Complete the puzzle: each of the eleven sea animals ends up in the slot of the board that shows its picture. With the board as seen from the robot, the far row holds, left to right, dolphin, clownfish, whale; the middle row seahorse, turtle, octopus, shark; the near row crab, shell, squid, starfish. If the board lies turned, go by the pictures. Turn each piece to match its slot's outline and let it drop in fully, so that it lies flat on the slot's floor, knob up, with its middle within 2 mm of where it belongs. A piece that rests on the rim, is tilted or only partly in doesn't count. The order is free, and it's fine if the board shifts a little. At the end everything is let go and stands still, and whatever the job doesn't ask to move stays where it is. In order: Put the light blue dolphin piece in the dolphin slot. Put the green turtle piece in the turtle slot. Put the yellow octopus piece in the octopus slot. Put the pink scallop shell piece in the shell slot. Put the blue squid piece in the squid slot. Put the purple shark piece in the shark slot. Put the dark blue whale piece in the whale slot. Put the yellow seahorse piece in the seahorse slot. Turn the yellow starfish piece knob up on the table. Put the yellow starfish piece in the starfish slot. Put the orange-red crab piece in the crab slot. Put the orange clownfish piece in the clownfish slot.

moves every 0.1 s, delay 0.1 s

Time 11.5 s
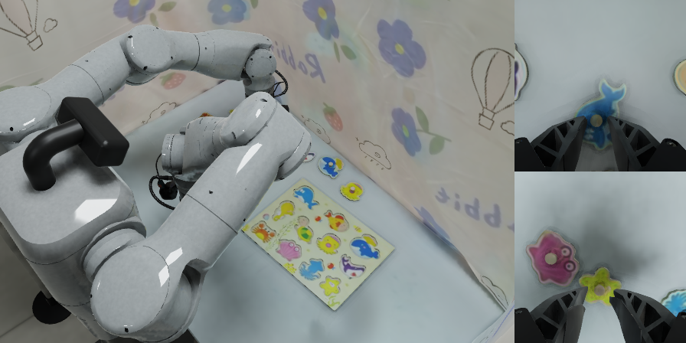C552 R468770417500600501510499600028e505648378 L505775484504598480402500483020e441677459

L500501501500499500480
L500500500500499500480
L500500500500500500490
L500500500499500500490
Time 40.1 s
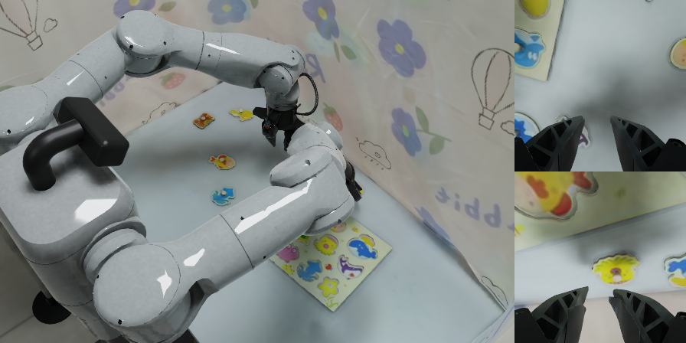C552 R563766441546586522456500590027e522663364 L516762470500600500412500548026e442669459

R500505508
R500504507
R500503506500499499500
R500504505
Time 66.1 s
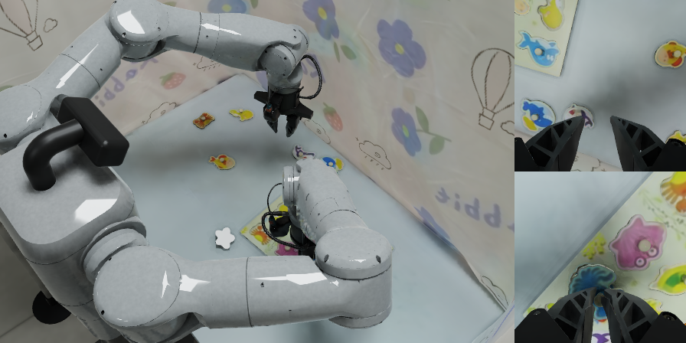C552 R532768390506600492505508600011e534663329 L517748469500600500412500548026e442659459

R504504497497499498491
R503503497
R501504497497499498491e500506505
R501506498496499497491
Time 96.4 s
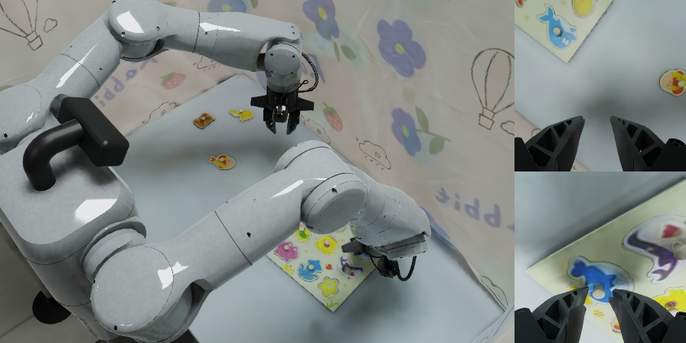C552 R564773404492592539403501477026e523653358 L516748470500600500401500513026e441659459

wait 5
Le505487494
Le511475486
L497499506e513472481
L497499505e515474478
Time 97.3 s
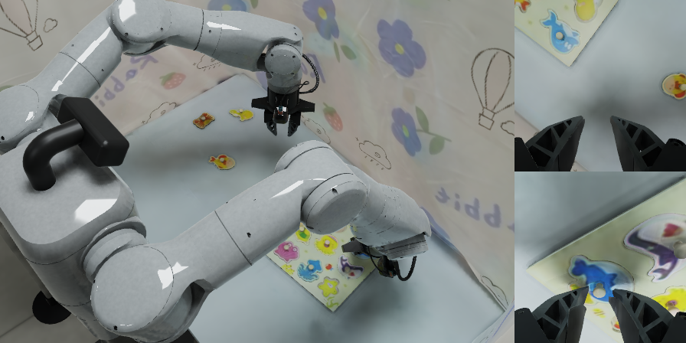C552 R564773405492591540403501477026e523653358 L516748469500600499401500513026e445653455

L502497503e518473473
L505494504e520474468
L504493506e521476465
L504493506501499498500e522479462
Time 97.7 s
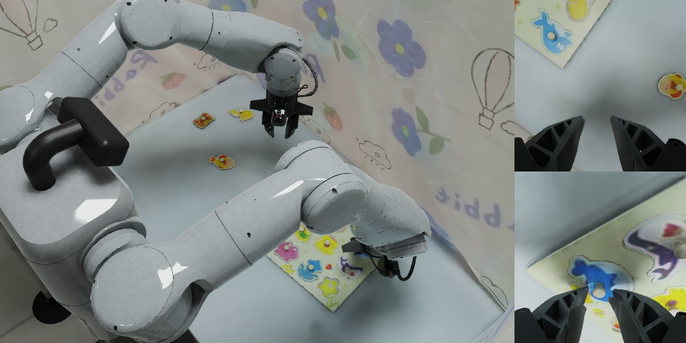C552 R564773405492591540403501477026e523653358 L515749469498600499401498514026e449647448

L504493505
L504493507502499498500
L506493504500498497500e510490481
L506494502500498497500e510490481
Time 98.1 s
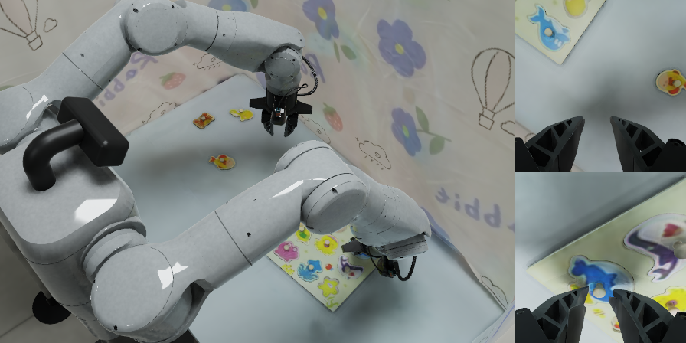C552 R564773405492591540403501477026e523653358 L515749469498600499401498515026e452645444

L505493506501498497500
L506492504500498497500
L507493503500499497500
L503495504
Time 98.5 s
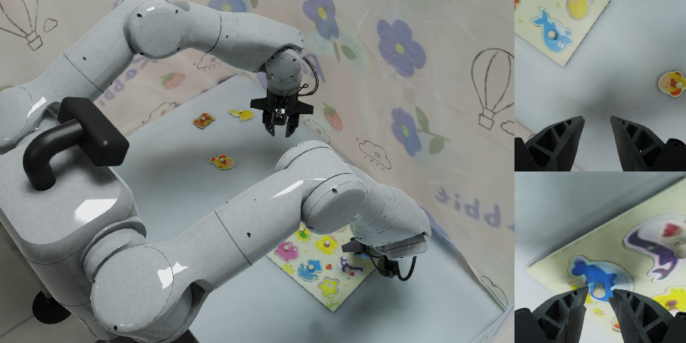C552 R564773405492591540403501477026e523653358 L517748469499600500401499516026e453644441

L499497505
L499499503
hold
hold
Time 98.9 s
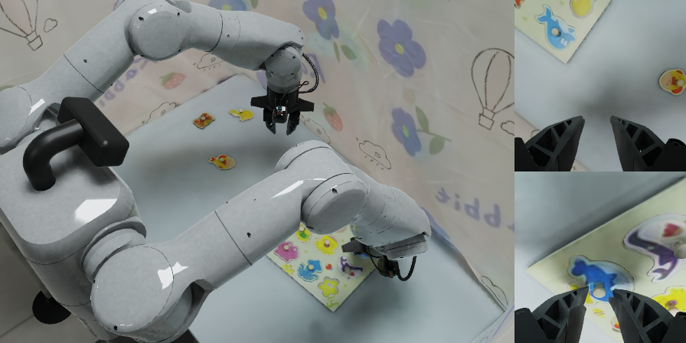C552 R564773405492591540403501477026e523653358 L516748470500600500401500514026e454643440

hold
hold
R500494500 L493504513502500499500
R500489500499500501500 L485509525504501499500
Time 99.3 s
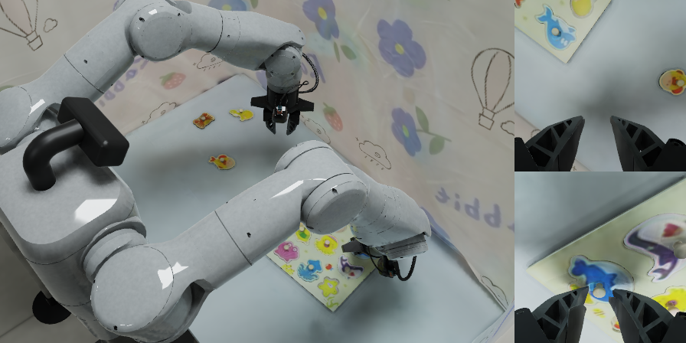C552 R564772405492591540403501477026e523652358 L516748472501600501401501514026e454643440

R501490500 L484509523503501500500
R506489492496497499500 L485509521502501500500
R509486483492494498500 L483511525502501500500
R513483481491492497500 L479514530503501501500
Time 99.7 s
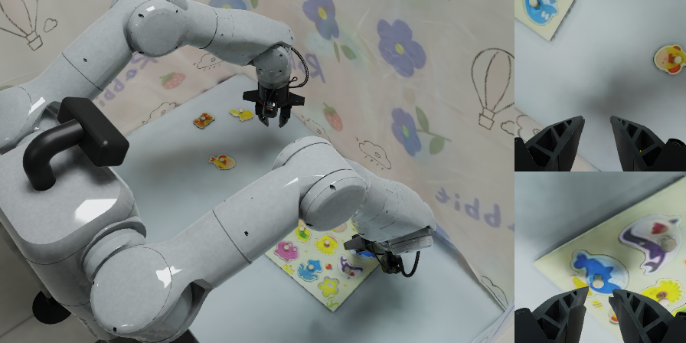C552 R564768402490593536403499474026e523649358 L511751481502600505401501516026e452643443

R509489489494495498500 L487509518
R511490484494496497500 L487509517
R513488474492493497500 L485511524502501499500
R517485470491492496500 L479514531503501500500
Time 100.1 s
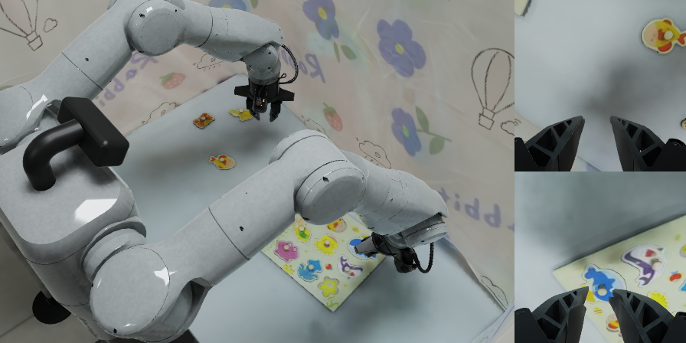C552 R569762393490597524406499465026e521646359 L505756492503600509402501518026e450645446

R512490482494496497500 L487509517
R512491482494496497500 L488509516501500500500
R514489474492493496500 L487511522502501499500
R518486470491492495500 L481514527
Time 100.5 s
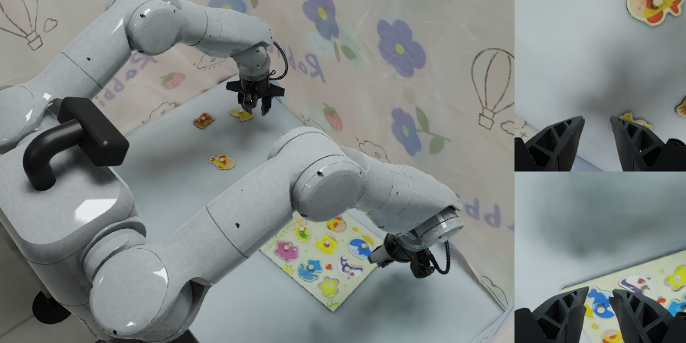C552 R574758384493599513410500457026e520644358 L499759500503599511402501520026e448648449

R511491482495495497500 L488509515
R511491482495495496500 L490508513502500500500
R515489474491492495500 L490509516503501500500
R516488473491493495500 L487510517
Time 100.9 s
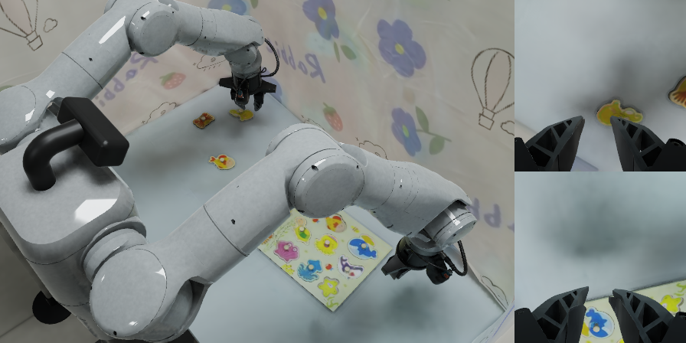C552 R579755376497600505414500450026e520643359 L496762506504599514402501520026e447651452

R514489476491492494500 L489510515502501500500
R513490477490491493500 L491509514
R509492484493493495500 L492507510501501500500
R508494486493493494500 L494507508502501500500
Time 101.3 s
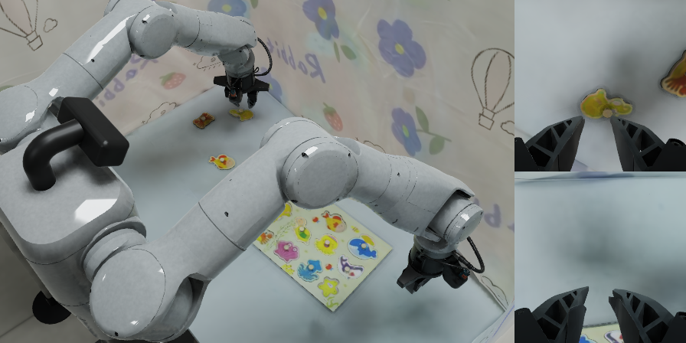C552 R584751366506599492421500439026e517641362 L492766513504599516403501522026e446654454

R508494486492492493500e488500516 L494507507
R505495488492492494500e488501516 L494507506501500500500
R505496488492493494500 L495506505502501500500
R504497491493493494500 L496505503
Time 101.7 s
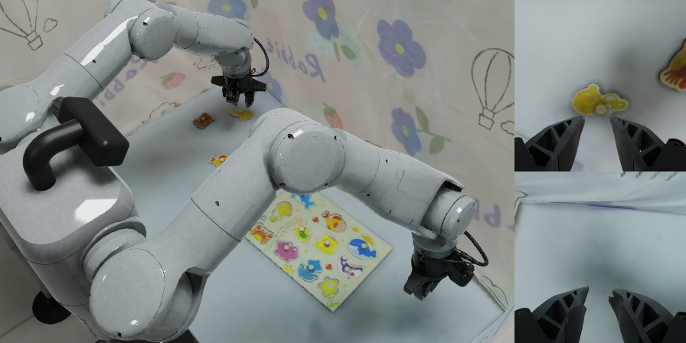C552 R587749362516598484427501431026e513640366 L490768515505598518403501523026e445655455

R504496492493494494500 L497505501501501500500
R503497494495496496500 L498505501
R504497494494494494500 L497503500
R505496493492491491500 L498502500
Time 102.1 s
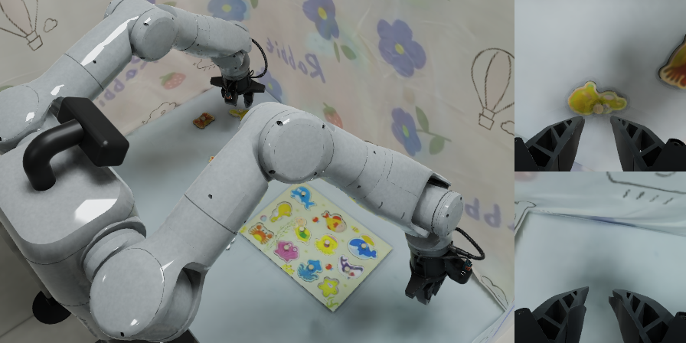C552 R589748359526594478434501425026e509640371 L490769516506598520403501524026e445656455

R502497494493492493500 L498501501
R500499496496497497500 L499501501
R500499497
hold
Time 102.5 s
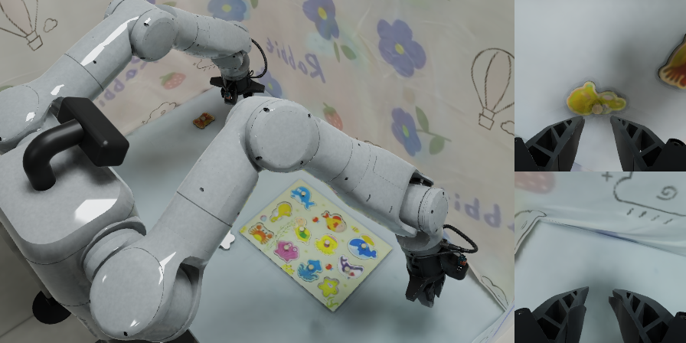C552 R589747358533591475440500420026e505641374 L490769516505598520403500524026e445657455

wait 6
L499507500
L499514500
L500515499500500500493
L501511499500500500493
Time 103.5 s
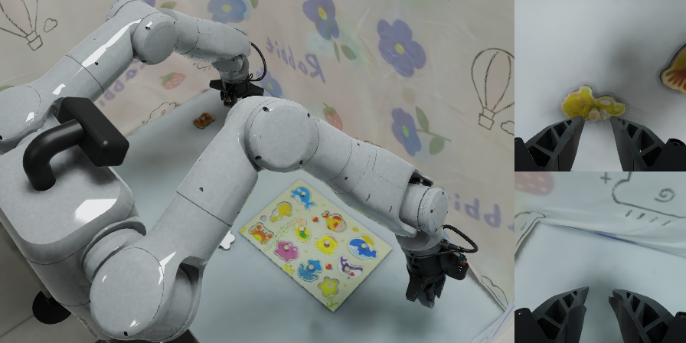C552 R589747357534590474439500420026e505641374 L489774516505598520403500524024e446659455

L502505499
L502502499
L502501499500500499480
L502501499500500499480
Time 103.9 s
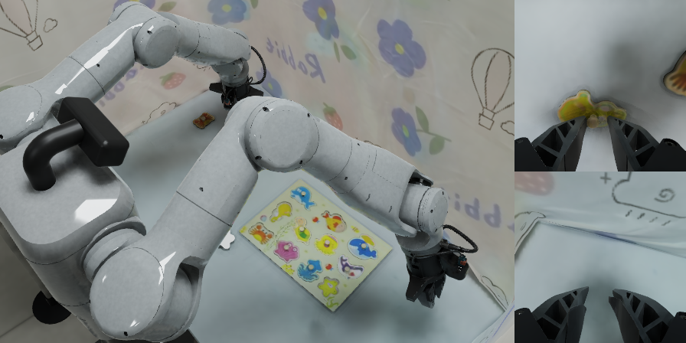C552 R589747357534590474439500420026e505641374 L489775516505598520403500524011e446661455

L502500499500500500490
L502500499500500500490
L501500499500500500490
L501492499
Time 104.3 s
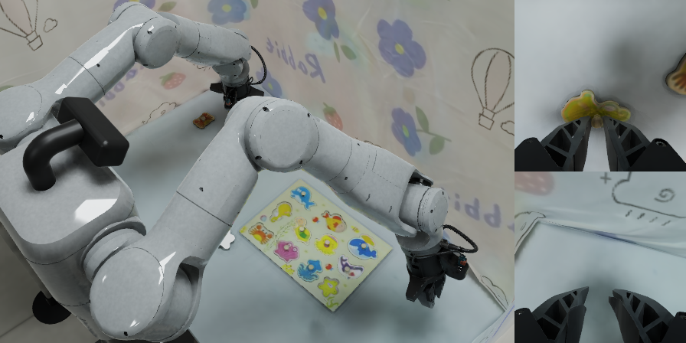C552 R589747357534590474439500420026e505641374 L489775516505598520403500524011e446659455

L501484499
L505477490500497500490
L507474479500494500490
L511480470500494499490
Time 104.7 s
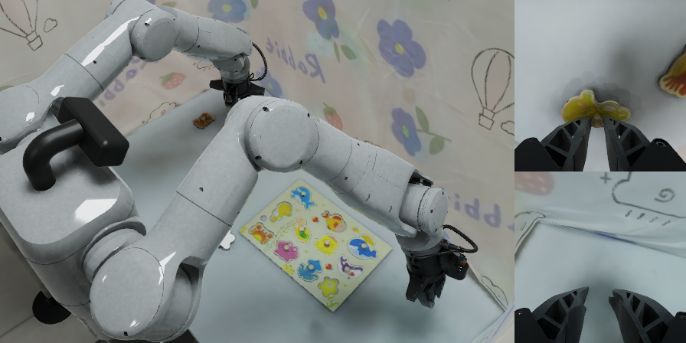C552 R589747357534590474439500420026e505641374 L490769513504598520402500520011e446655454

L511486468501494500490
L510490467500494501490
L511492467500493500490
L510493467500492500490
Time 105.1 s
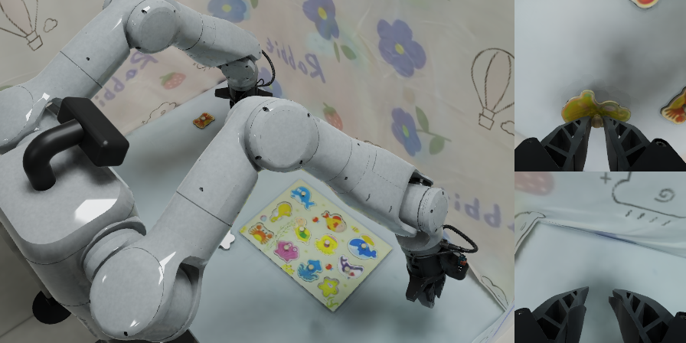C552 R589747357534590474439500420026e505641374 L494764498502598521400500508011e449645448

L510494467500492500490
L511495468500492500490
L511496466500492500490
L511497467500492500490
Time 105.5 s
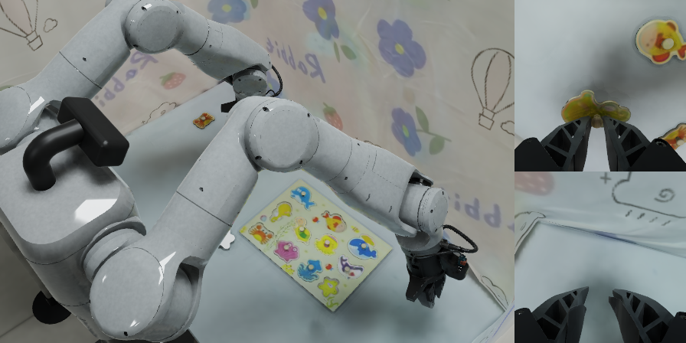C552 R589747357534590474439500420026e505641374 L498762485499598521400500495011e451641442

L510497467500492500490
L511498466500491500490
L511498466500492500490
L511499466500492500490
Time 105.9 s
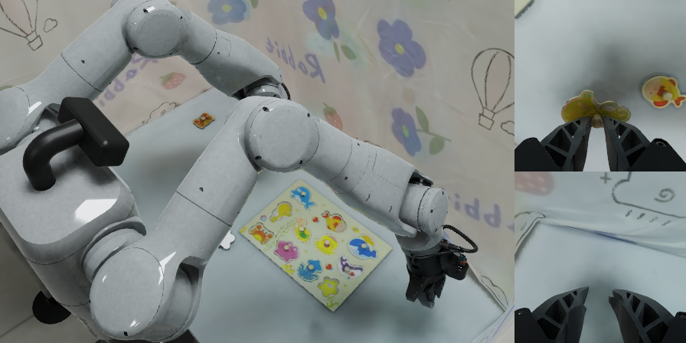C552 R589747357534590474439500420026e505641374 L503762471497598521402500482011e454640437

L510500466500491500490
L511500467500492500490
L510501467500492500490
L511502466500492500490
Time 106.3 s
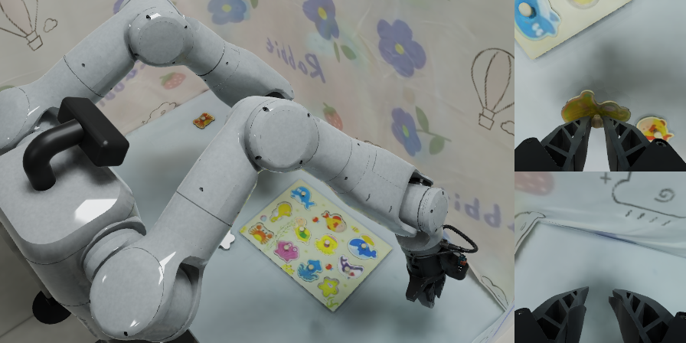C552 R589747357534590474439500420026e505641374 L507762457494598520405501469011e458640432

L511503466499492500490
L511504466499491500490e506510497
L511505466500490500490e506513499
L509505471499492500490
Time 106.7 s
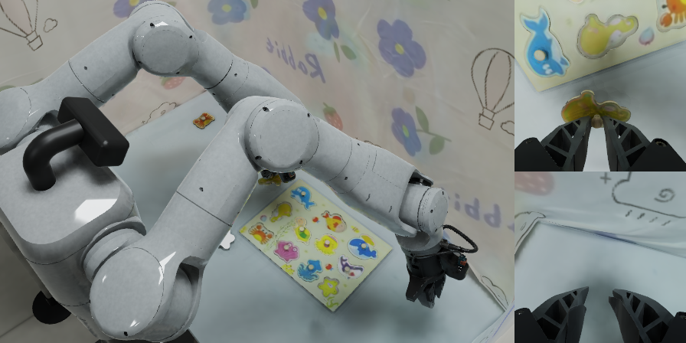C552 R589747357534590474439500420026e505641374 L510764444491598520411501455011e461643429

L508506475498492502490
L507506479498490503490
L506505484498492502490
L505504488498492502490e502515506
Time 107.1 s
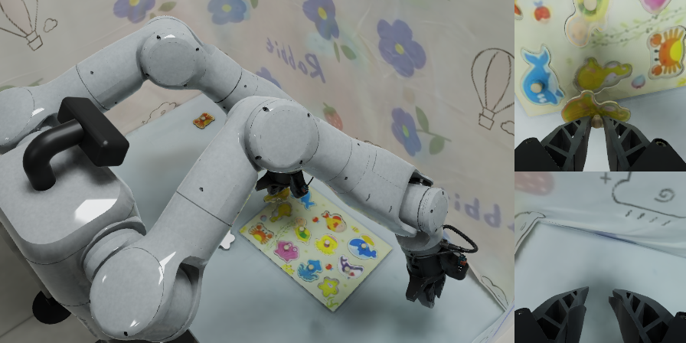C552 R589747357534590474439500420026e505641374 L513766435486598516417497445011e463649427

L504505488498491502490e502517507
L505506486496491501490
L503505490497492502490
L503504494498492502490
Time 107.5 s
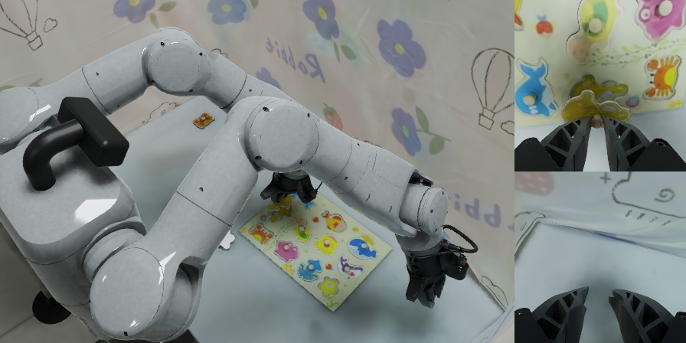C552 R589747357534590474439500420026e505641374 L514768431481598510424492435011e465654428

L502505495498492502490
L501504498499494501490
L501505498498492501490
L501506498497489502490
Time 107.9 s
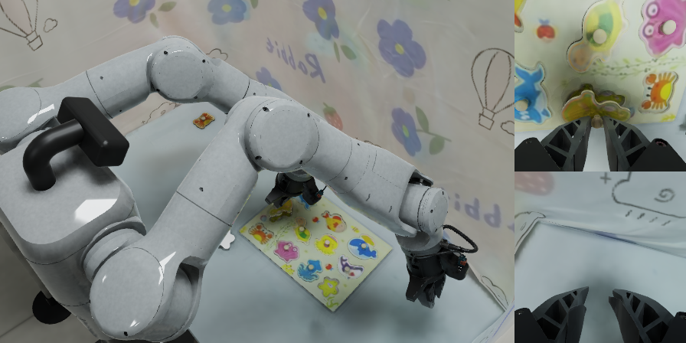C552 R589747357534590474439500420026e505641374 L515769429478597506432489427011e466658428

L501505499498492502490
L501502501499497501490
hold
hold
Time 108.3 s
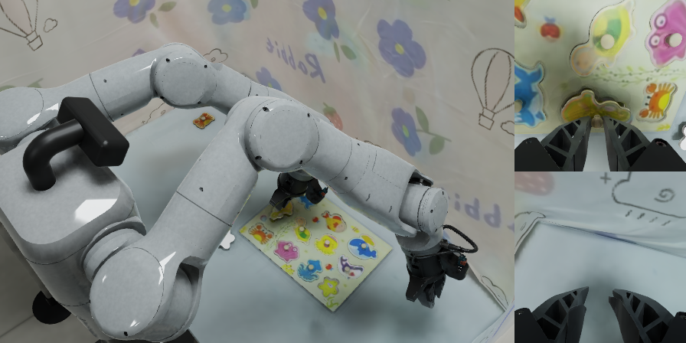C552 R589747357534590474439500420026e505641374 L515771428476597502438486423011e466661428

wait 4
L498500500
L497500499500502500490
L498502499
L500504500
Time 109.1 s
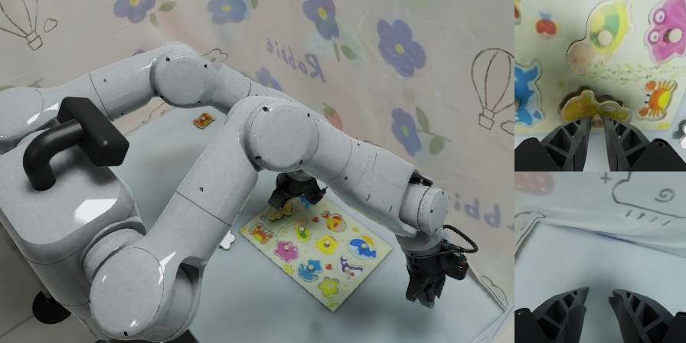C552 R589747357534590474439500420026e505641374 L514771429476597502436486424011e466661428

L500505500
L501504500
L502502502
L502502504
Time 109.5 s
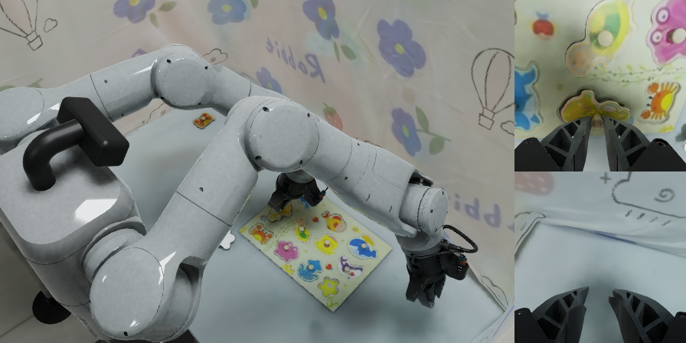C552 R589747357534590474439500420026e505641374 L514773429476597502436486424011e466662428

L501501503500500500516
L501500501500500500516
L500500500500500500513
hold
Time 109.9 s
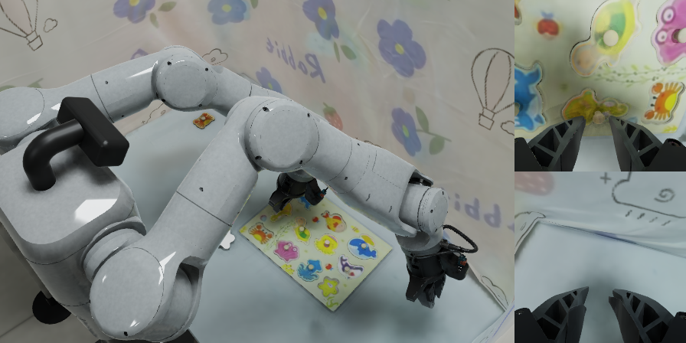C552 R589747357534590474439500420026e505641374 L515773429476597502436486424025e466663428

hold
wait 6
L501493501507500495500
L501487501513500490500
L496480494505494492500
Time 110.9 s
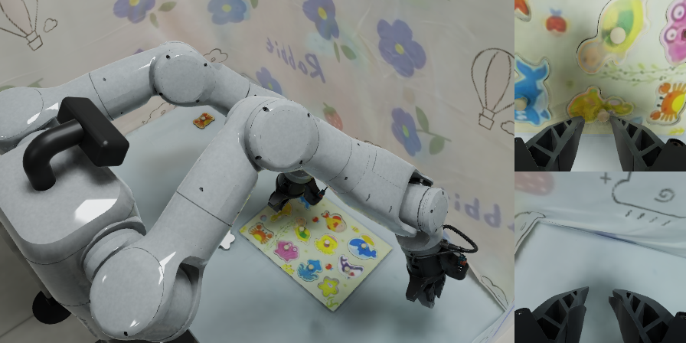C552 R589747357534590474439500420026e505641374 L515772431482598510436496423026e465660429

L492479491497487494500
L491483493496484493530e486472511
L489487489496484493530e488470503
L486490496498485493517
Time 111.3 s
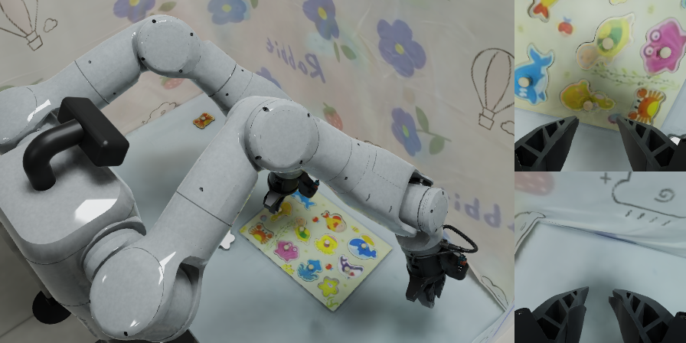C552 R589747357534590474439500420026e505641374 L512765426491599504453499412046e459649436

L485493494497485492500
L484494489497486490500e483475506
L483495488497487489500e483475504
L480496492498487489500
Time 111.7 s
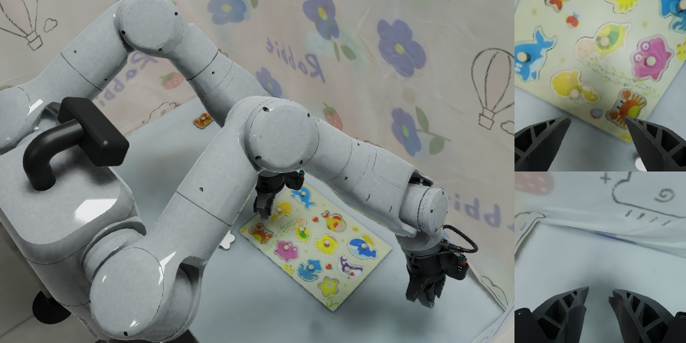C552 R589747357534590474439500420026e505641374 L506762422507600498477500403055e452639440

L480498491498487489500
L479499488499489488500
L478500486499490486500
L476502485499492485500
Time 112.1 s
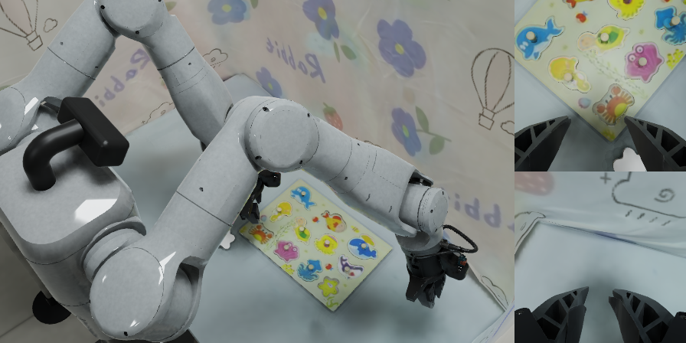C552 R589747357534590474439500420026e505641374 L500761418528596500495501400055e445634444

L475503486500494485500
L475505486500498484500
L475507486500501484500
L476510489500505485500
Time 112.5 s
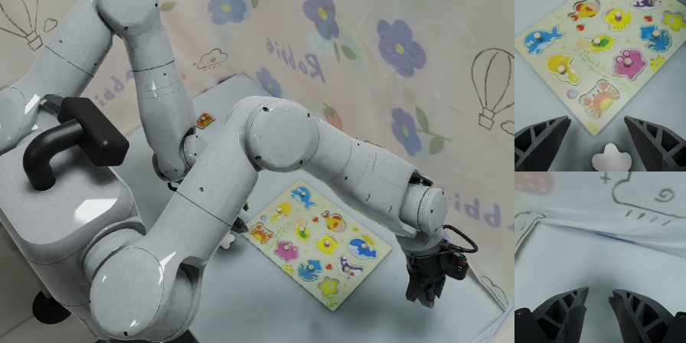C552 R589747357534590474439500420026e505641374 L493761413553585502500502400055e445636446

L478511491500509486500
L483509497500505494500
L486509499500507495500
L492505497499511489500
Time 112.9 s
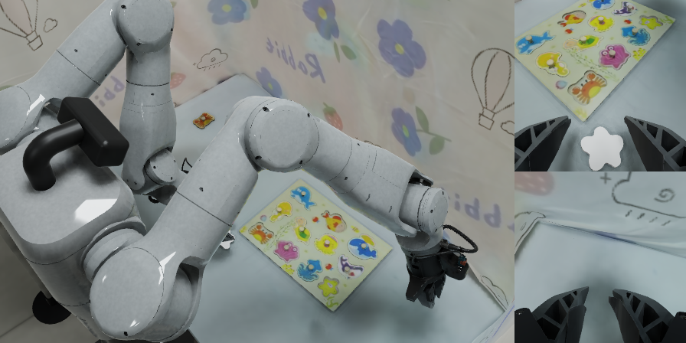C552 R589747357534590474439500420026e505641374 L488763409567574494489502401055e449643446

L489508501500507495500
L491508503500508495500e495517514
L495505500499512491500e491521521
L493508505499507496500
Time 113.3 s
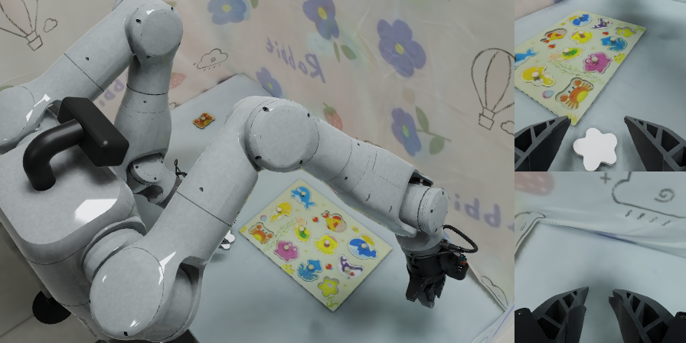C552 R589747357534590474439500420026e505641374 L486765408573566483475503403055e451648447

L495507503499509496500
L496505500498515492500e485516520
L494509504498516493500e478517526
L496509507498515493500
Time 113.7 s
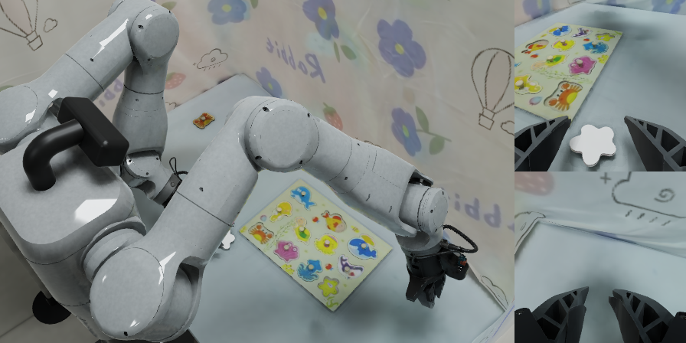C552 R589747357534590474439500420026e505641374 L483767407574557465455503410055e447654453

L499505505499509496500
L499504505e493503506
Le494501505
hold
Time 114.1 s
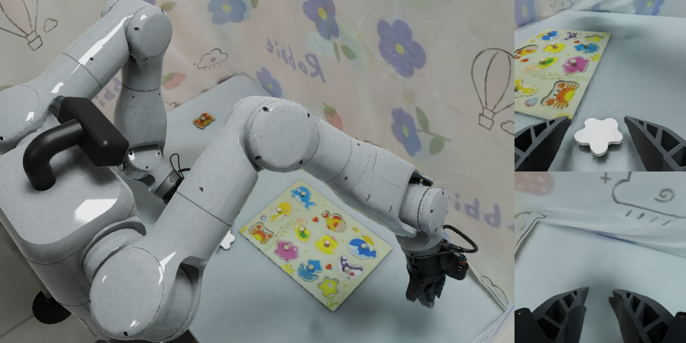C552 R589747357534590474439500420026e505641374 L483768409573555459449504414055e443657457

hold
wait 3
L501507498501499499500
L502514498502497499500
L501515497e486520514
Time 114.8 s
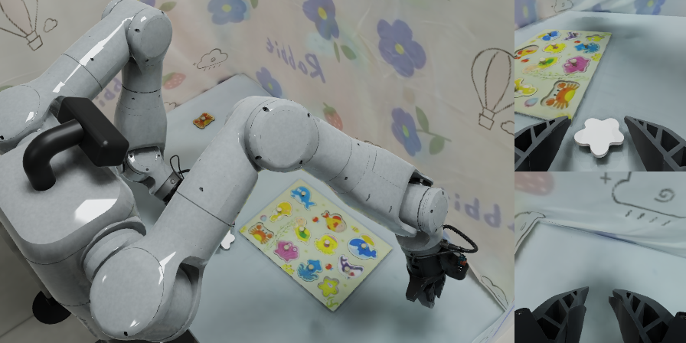C552 R589747357534590474439500420026e505641374 L483771408574554461451506413055e442660458

L501512497e481517516
L503507500
L502504500
L501502500500500500494e492504505
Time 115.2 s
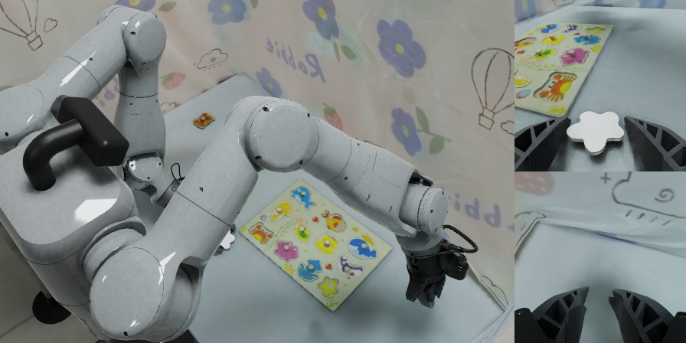C552 R589747357534590474439500420026e505641374 L484775408575554461451506413055e438665462

L500501500500500500494e492503505
L501500501500500500488
L500500501500500500488
L500500501500500500488
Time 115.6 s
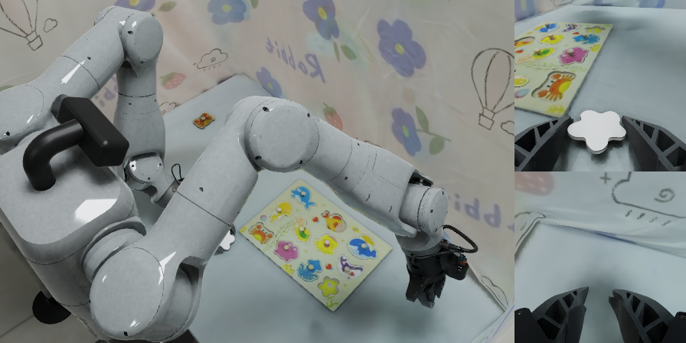C552 R589747357534590474439500420026e505641374 L484775407574554461451505413050e437666462

L500500501500500500494
L500500501500500500494
L500494501500500500494
L500488500500500500504
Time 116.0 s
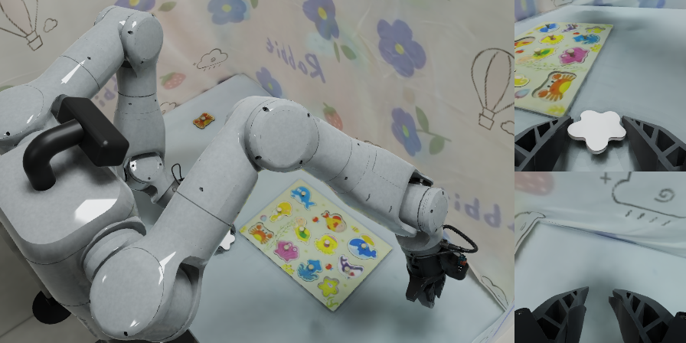C552 R589747357534590474439500420026e505641374 L484775408574554461451505413050e437664462

L500488500503506504500
L500490501506512509500e501463492
L504489505508514510500e502459488
L506488507507513509500
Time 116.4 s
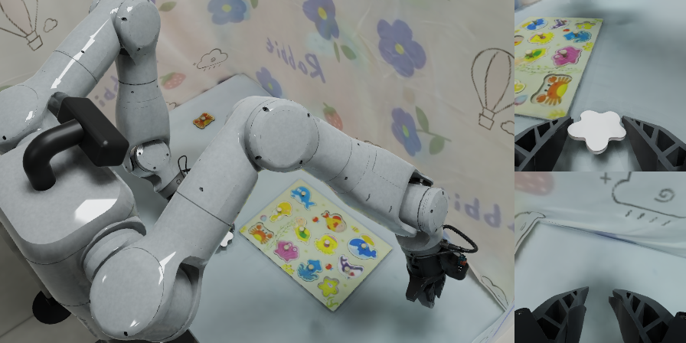C552 R589747357534590474439500420026e505641374 L483771408564563457441505420050e438654460

L507489509508514508500
L508490512509514508500
L510491513510514507500
L511492515510514507500
